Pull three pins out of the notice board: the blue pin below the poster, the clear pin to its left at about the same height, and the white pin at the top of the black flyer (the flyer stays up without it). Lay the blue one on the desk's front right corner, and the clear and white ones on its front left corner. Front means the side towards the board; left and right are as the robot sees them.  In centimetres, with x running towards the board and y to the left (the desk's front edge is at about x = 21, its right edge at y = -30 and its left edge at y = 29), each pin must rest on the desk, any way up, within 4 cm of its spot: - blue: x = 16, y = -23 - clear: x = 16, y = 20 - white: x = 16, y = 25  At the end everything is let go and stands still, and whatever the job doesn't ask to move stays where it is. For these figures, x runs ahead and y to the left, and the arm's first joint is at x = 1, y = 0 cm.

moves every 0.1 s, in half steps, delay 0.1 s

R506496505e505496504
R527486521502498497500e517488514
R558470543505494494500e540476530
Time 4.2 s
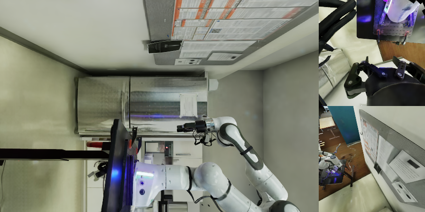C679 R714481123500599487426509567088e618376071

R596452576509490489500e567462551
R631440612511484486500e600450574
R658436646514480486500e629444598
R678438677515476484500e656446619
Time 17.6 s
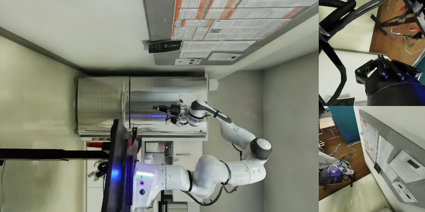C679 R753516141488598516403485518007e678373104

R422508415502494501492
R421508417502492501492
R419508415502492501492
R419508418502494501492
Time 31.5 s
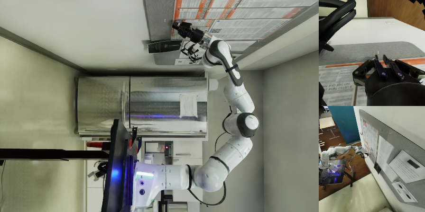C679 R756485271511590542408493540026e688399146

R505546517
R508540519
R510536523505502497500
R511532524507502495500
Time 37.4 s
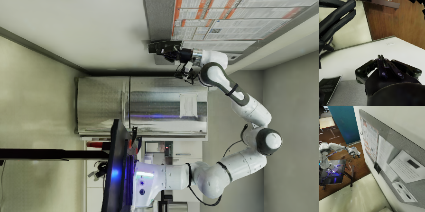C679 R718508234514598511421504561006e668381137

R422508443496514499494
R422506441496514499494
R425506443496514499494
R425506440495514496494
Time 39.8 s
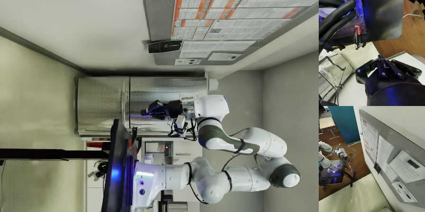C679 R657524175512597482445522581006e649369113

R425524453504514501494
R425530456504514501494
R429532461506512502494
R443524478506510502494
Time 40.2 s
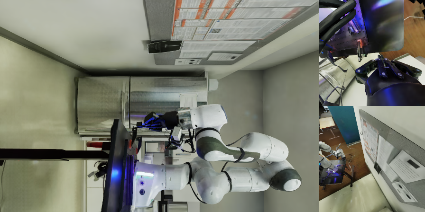C679 R648528165511597478450525583006e647368112

R452528490508510503494
R458532498508510503494
R460536499505510504494
R462538500505508504494
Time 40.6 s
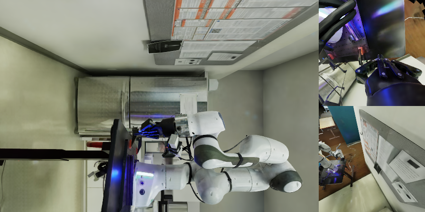C679 R644531160511597477452525584006e646369113

R463532504505508504494
R467530510506506502494
R472528513506504502494
R475528516506504502494
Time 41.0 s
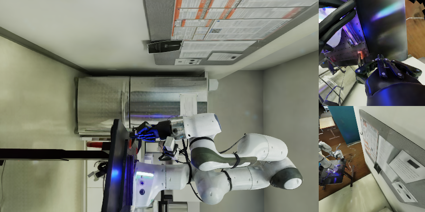C679 R641534158509597476454525585006e646370117

R476530517507502501494
R478530518507502501494
R479526519507502501494
R481520521506502502494
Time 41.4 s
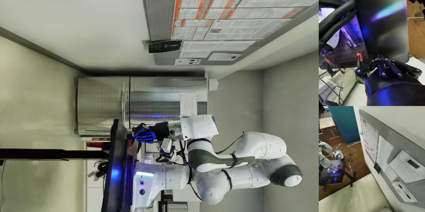C679 R640537157510597476454526585006e646371121

R483514522506502502494
R483510525506502502494
R483510528508502503494
R483510528509502502494
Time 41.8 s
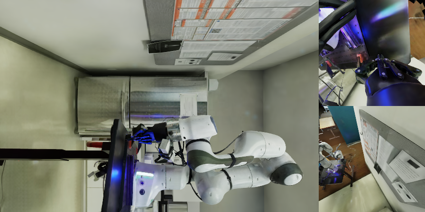C679 R640538156509597476455526585006e646371123

R485510522506502502494
R490508513
R495504506
hold
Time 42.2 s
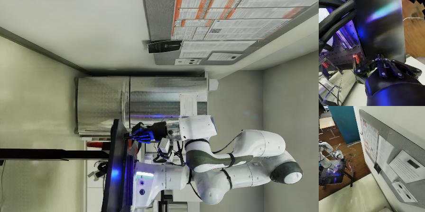C679 R638539159508597479455523586006e646372125

hold
hold
hold
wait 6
R503498500500500500514
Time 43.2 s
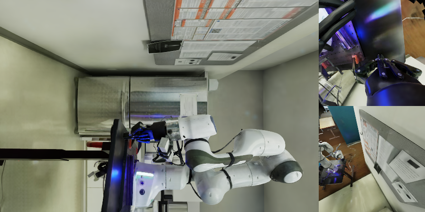C679 R638539159508597479455523586006e646372125

R503496500500500500510
R503496500500500500510
R503498500500500500507
hold
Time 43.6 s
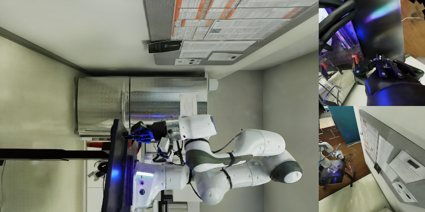C679 R638539160508597479455522587016e646372125

R502498497
R502500497
R502500497
R502500497
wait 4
R517460508500494497510
R530420516501490496510
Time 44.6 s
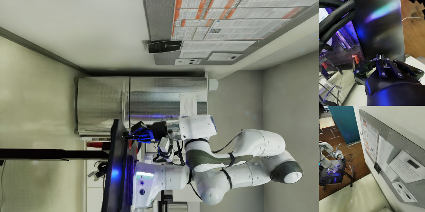C679 R638539159508597479455523586017e646372123

R561396533502486494507
R582388545503484492500
R591404546503484492500
R589424545502486494500
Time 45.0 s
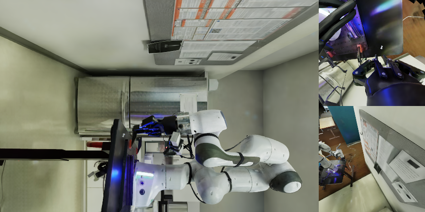C679 R648525164512597480450523583026e646368109

R585442544501488493500
R582452545498488493500
R582458547498488493500
R582460547498488493500
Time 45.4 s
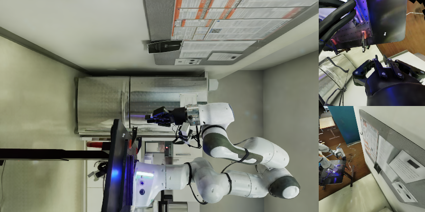C679 R659517169516597482447524582026e647367101

R585462550498486493500
R585462550498486493500
R584464551498486496500
R586466553498486496500
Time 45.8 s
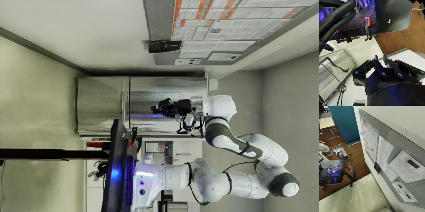C679 R671512175519597484443524579026e648367100

R587468554498486496500
R587470554497488495500
R587472554497488495500
R586476556497488495500
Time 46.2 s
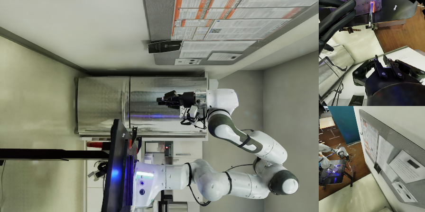C679 R684505181522597486440524576026e649367100

R586478556498486496500
R588480557498486496500
R591480556497486498500
R589480558497488498500
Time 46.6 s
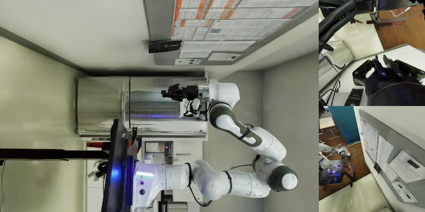C679 R696500187524596489436524573026e651367102

R591480559497488495500
R591480559497488495500
R591480559497486495500
R592480558497486495500
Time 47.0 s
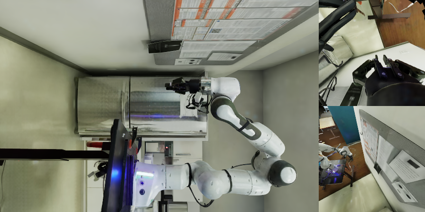C679 R710494194526596492433524570026e654368106

R593480556497486495500
R593482556498488496500
R593482556498488496500
R592482558498486496500
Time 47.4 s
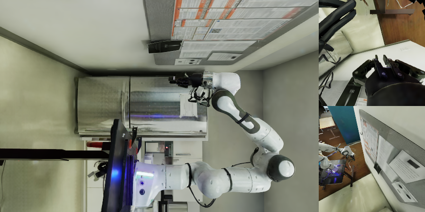C679 R721490198529596494430525567026e657369109

R591482559498486496500
R591482559498486496500
R590484561499486494500
R590484561499486494500
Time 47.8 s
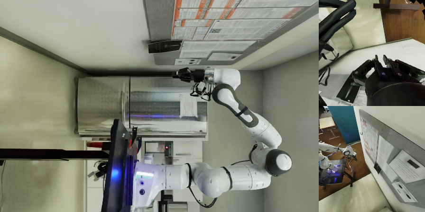C679 R736484204532595497426527562026e660370113

R591486562501486496500
R593484563501486496500
R591486562502486494500
R593486563502486494500
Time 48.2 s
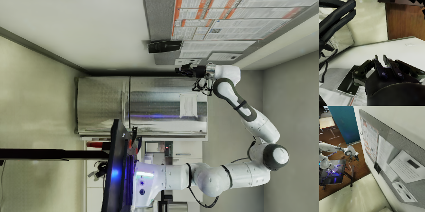C679 R747479208535594499424529558026e663371117

R591486565503484492500
R593486569503484492500
R596486569505484491500
R596488569505484491500
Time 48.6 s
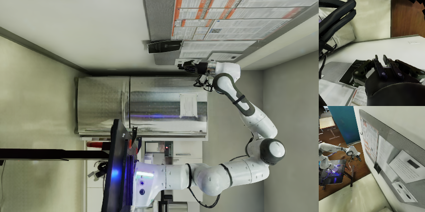C679 R760474212539592502422532554026e667374121

R596488569506484489500
R596488569506482489500
R598486570507482488500
R596488569507484488500
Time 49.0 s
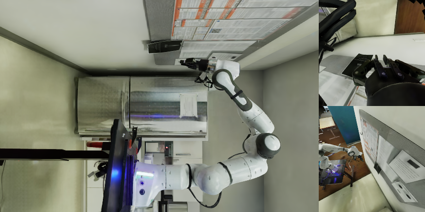C679 R773469216544590506420535549026e672376125

R598488570507484488500
R597488571507484488500
R598488573507482488500
R598486573508482486500
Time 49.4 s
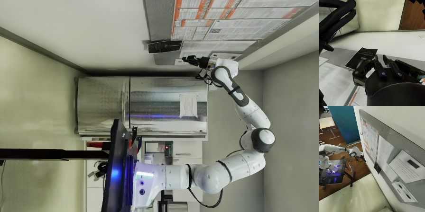C679 R786464221549587511420539545026e677380128

R598486575510482485500
R596488576510484485500
R594488577510484485500
R595490580510482485500
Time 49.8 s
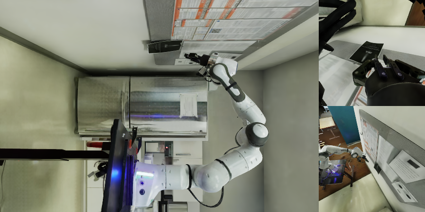C679 R799458225554582517420544541026e682384132

R592490578511482486500
R571500569509486489500
R561502564507488491500
R551504564509488492500
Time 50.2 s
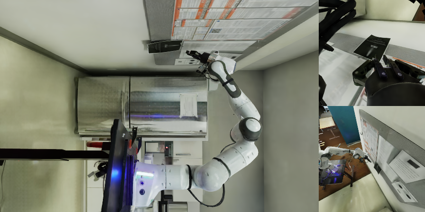C679 R812454230559578522421549537026e689390135

R547504563509488492500
R542506559508490493500
R537510553507490495500
R531512550507492495500
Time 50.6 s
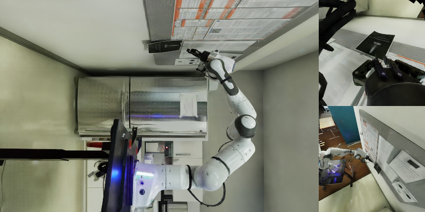C679 R817452232560576525422551536026e692394137

R527512550507492495500
R524512547507492495500
R523512549508492496500
R522514546507492498500
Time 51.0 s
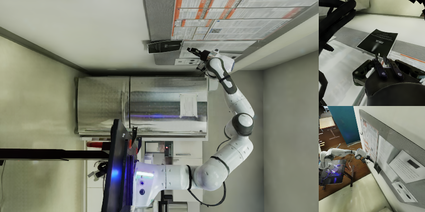C679 R820450234562574527422552535026e694397138

R516516544507492498500
R512518540506494499500
R507520539506494499500
R504520537506494499500
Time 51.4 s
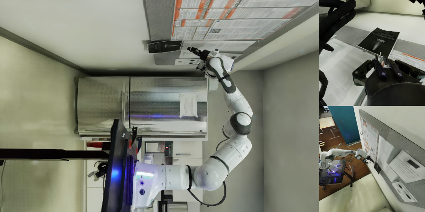C679 R822450235562573528422553535026e695398138

R503522535506494499500
R503520535506494499500
R504520531
R504514521
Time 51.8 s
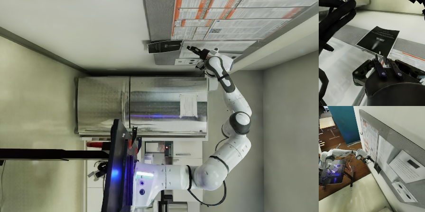C679 R822451237562573530422552534026e696400139

R504506511
R502498504
R500494500
R497494498
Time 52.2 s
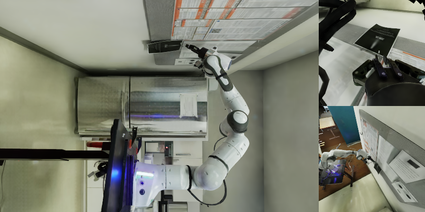C679 R823453240562572531422552534026e697402140

R497498498
R495500496
R495502496
R495502496
R495502496
R495502496
R495502496
R507520501
R516536502
R523546506
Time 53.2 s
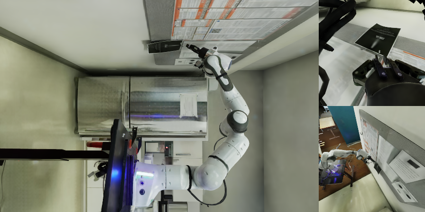C679 R823453240562572531422552534026e698402140

R523540506
R527532511
R527524514
R528518517
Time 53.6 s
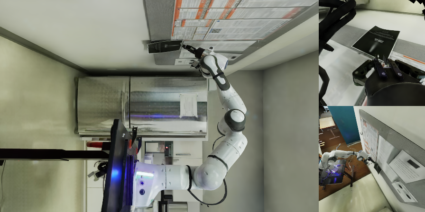C679 R825459239561574530421551534026e699405141

R526516516
R526516516
R524516514
R523514516
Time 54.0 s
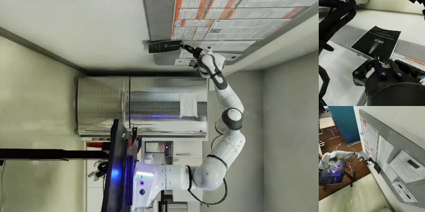C679 R827462240561574530421551534026e701408142

R523514516
R520508513
R517504514
R514500511
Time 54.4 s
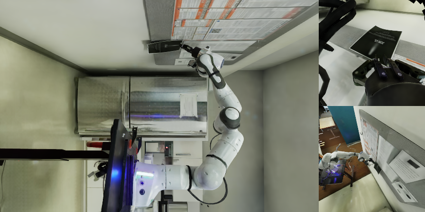C679 R828465240561574530421551534026e702411143

R511498512
R511498512
R510498510
R511500509
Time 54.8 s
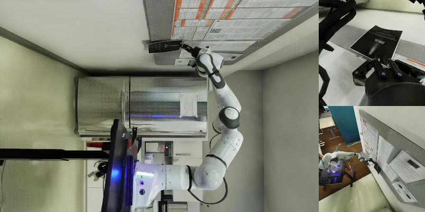C679 R829464241561573531421552534026e703412143

R508500506
R505500504
hold
hold
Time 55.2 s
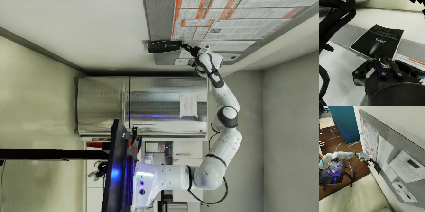C679 R830465242562572531422552534026e703413143

hold
hold
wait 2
R498500499499500502474
R498500499499500502474
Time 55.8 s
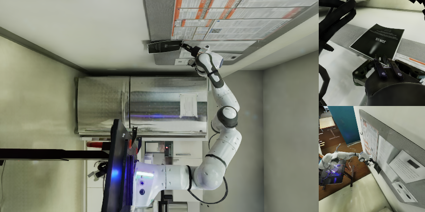C679 R830464242562572531422552534024e703414143

R500500497499500502477
R500500497499502502486
R500500497499502502494
R500500497499502502494
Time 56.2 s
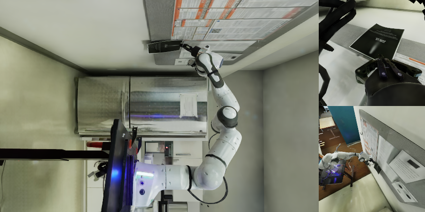C679 R830464242562572532422552534006e703413143

R493500479499502502494
R484500462
R463504440496506505494
R443510421493512509494
R439508426493514509494
R421510432493516509494
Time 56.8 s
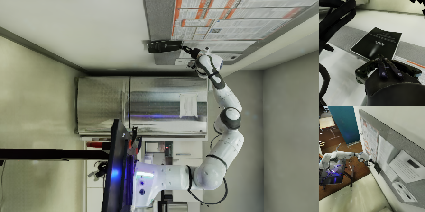C679 R828466237560574529421551534006e701408142

R404516437491518511494
R394524437490520513494
R386528438489520514494
R384528436487520513494
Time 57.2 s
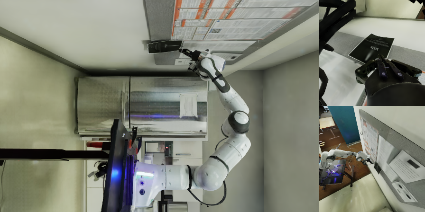C679 R818468232558578523420548537006e695399140

R386526435487520513494
R386526438487520513494
R386526438490520513494
R388526439490520513494
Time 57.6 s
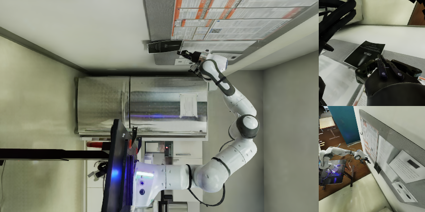C679 R804472229554583516420544540006e688392138

R388528442491520511494
R388528442490520510494
R390526443491520508494
R390526443492520507494
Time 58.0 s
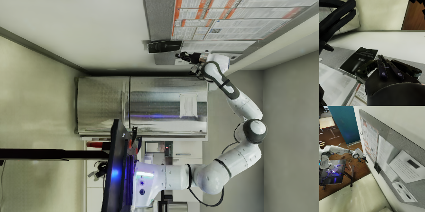C679 R790477225549587509420541544006e681387137

R391524444494520508494
R392524443494520508494
R394524444493518505494
R395524442495518503494
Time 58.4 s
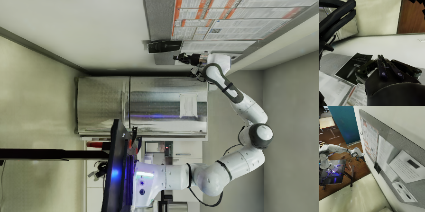C679 R774482222545589502421538549006e675382134

R395524442495518503494
R395524442496518502494
R395524442496518502494
R397522444496518502494
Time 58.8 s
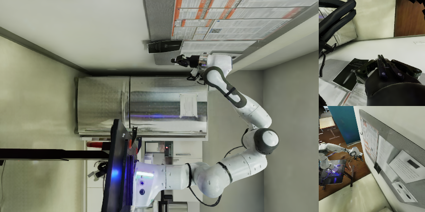C679 R761486219543590498423537552006e671379132

R395522442499516502494
R397522444499516502494
R398522442497516500494
R396522441497516500494
